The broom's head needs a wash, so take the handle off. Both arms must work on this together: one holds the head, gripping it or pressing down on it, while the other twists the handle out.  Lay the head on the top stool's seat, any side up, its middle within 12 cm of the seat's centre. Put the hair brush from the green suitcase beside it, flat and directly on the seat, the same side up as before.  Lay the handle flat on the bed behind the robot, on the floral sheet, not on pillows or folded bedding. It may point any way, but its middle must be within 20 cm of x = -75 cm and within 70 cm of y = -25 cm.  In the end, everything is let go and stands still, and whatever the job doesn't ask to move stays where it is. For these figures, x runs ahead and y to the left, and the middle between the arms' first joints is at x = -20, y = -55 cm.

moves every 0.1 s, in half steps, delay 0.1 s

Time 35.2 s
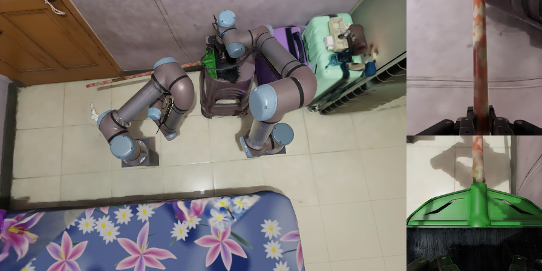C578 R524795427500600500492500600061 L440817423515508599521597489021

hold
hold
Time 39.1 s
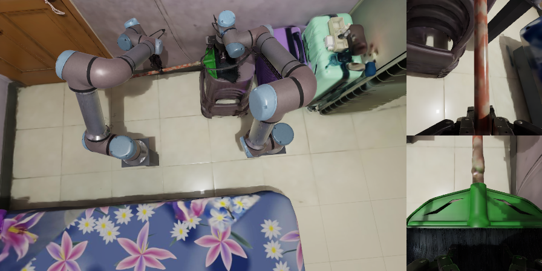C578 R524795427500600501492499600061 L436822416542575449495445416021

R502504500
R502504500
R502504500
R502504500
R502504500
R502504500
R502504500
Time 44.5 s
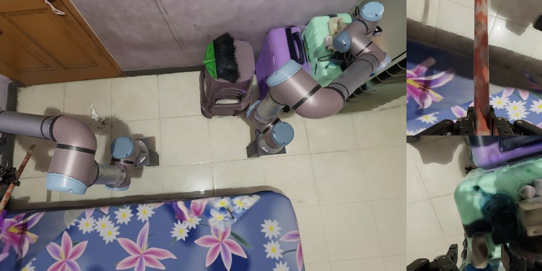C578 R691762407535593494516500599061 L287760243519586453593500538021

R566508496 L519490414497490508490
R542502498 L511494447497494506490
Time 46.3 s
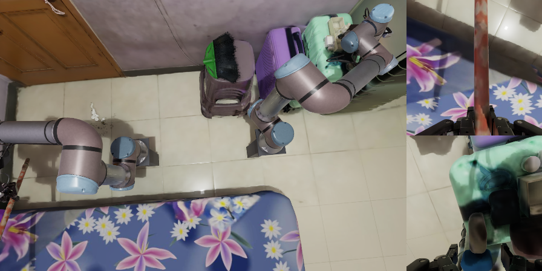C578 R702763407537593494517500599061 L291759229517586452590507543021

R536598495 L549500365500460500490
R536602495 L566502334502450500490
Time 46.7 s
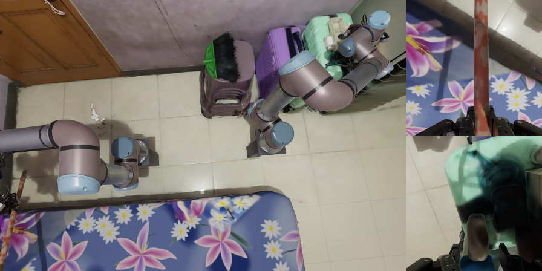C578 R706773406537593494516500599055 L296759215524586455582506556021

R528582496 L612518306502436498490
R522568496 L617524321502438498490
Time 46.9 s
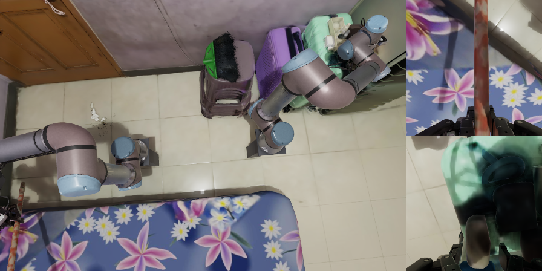C578 R708778406537593494516500599055 L301759203529586459575506566021

R518556496 L619526337502442500490
R512540497 L601524371502454500490
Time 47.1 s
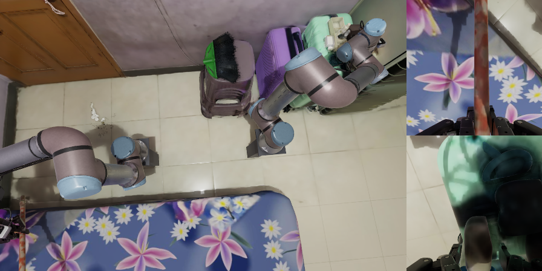C578 R710782406537593494516500599055 L308761192535586464565505575021

R508528497 L582522399500462500490
R504518498 L555514435500476500490
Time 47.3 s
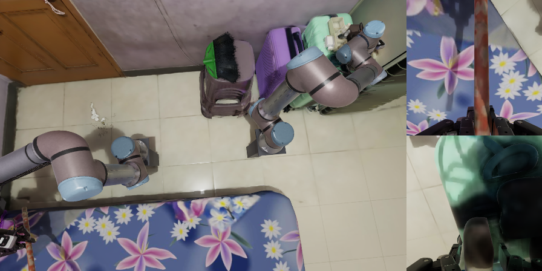C578 R711785406537593494516500599055 L315762183539586468557505582021

R500512498 L533510461500484500490
R498508498 L516506479500492500490
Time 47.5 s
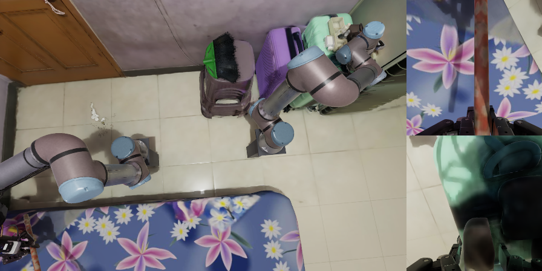C578 R711786406537593494516500599055 L319763178541586470552505585021

R498506500 L507502489
R498506500 L504502496
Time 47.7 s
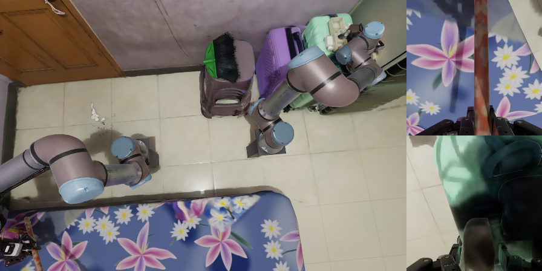C578 R711786405537593494516500599055 L320763177541586471550505586021

R498506500
R498506500
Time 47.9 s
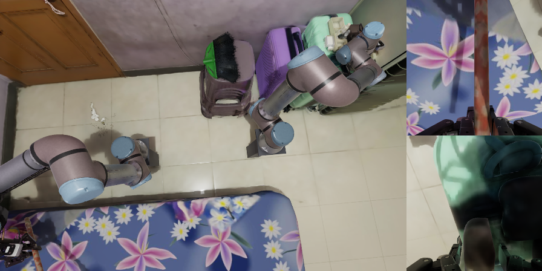C578 R711786405537593494516500599055 L320764176541586471550505586021

R498506500
R498504500
R498504500
hold
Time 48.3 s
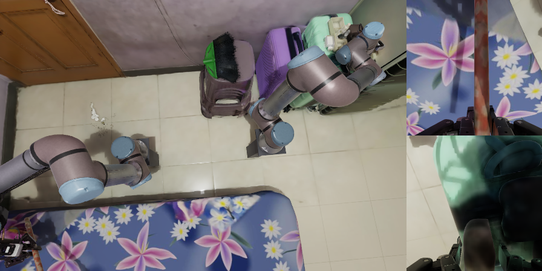C578 R711786405537593494516500599055 L320764176541586471550505587021

hold
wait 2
R500500500500498500460 L503522492505498508490
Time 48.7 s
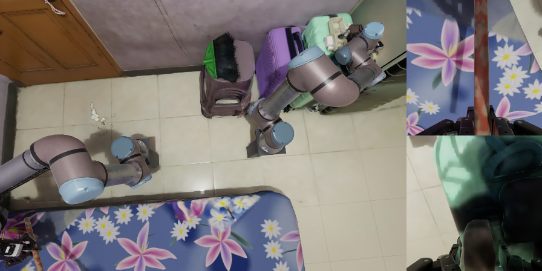C578 R711787405537593494516500599055 L320764176541586471550505587021

R500500500500498500460 L509544485509496513490
R500500500500498500460 L518588470517492529490
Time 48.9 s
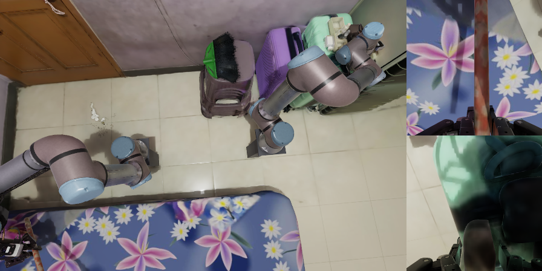C578 R711787405537593494516500599055 L320764176541587472549505587021

L527622460524490540490
R502498500500500500460 L534656449529488552490
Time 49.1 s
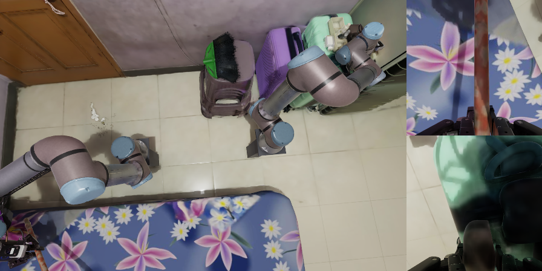C578 R711787406537593494515500599039 L321769175537590475548505588021

R500498500500500500464 L537676443531486558490
R498476498500500500464 L539684440533486561490
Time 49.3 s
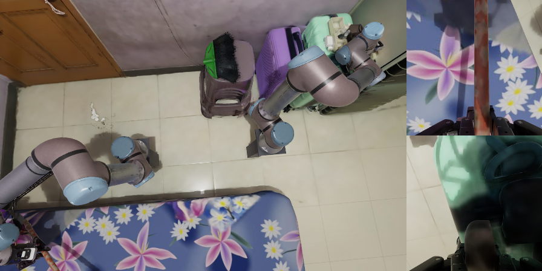C578 R711787406537593494515500599036 L323778172528594482545504589021

R496452498500500500464 L539686440533486561490
R482412498 L535678445531486558490
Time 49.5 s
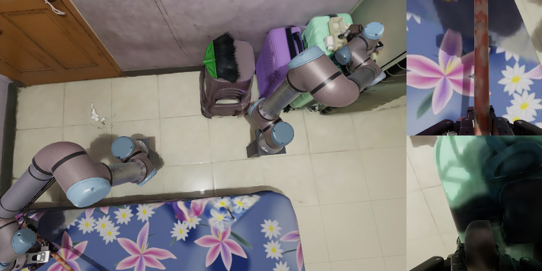C578 R711787405537593494515500599036 L325789168517598489542503591021

R470376499 L534668451527488554490
R452362500 L527652460522490546490
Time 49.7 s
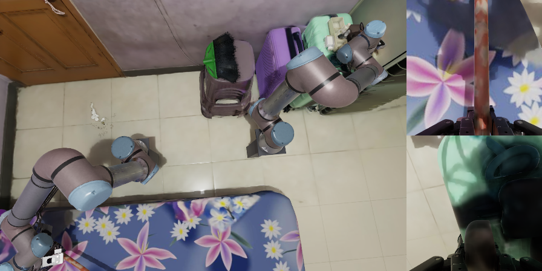C578 R710782405536593494515500599036 L327800165505600496539502592021

R438358501 L521638468519492538490
R442380501 L514618479515494529490
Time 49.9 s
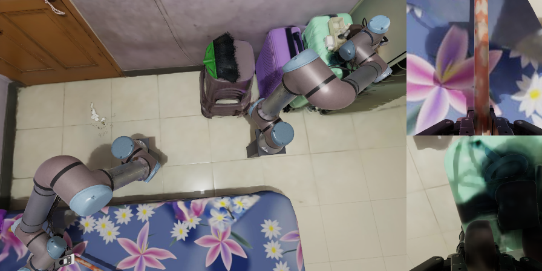C578 R708775405536593494515500599036 L329810162495600501536501593021

R448400500 L509602487510496523490
R464432501 L505580494507498515490
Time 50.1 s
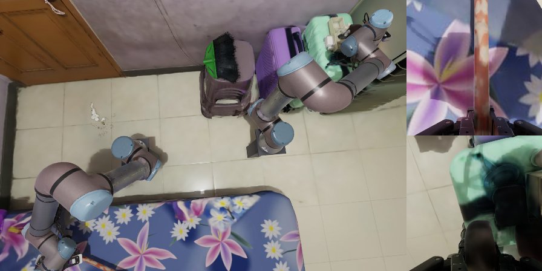C578 R704767405536593494515500599036 L330817161488599505535500594021

R476456500 L502564496503500512490
R488474501 L500542498503500508490
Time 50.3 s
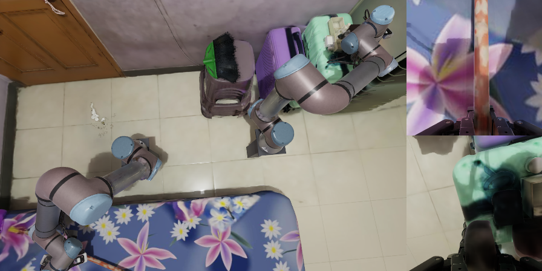C578 R701763405536593494515500599036 L331823160484598506534499594021

R494484501 L500526498
R496490500 L500514500
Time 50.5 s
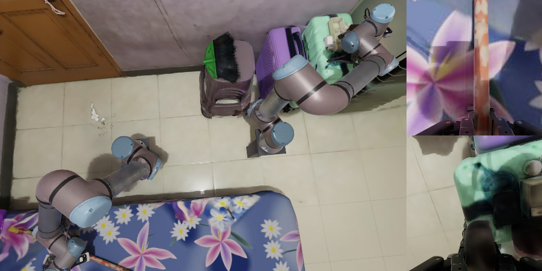C578 R701761405536593494515500599036 L331826160482598507534500594021

R498492500 L500508500
R498494500
